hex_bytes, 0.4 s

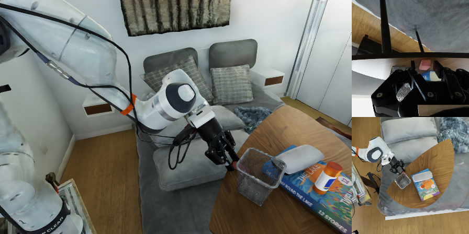R 175 433 382, 56 72 -41, 59 1 81, 41. Camera 451, -1 55 84, 100 2 0

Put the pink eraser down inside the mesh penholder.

7FD80480280F8087FCB6F
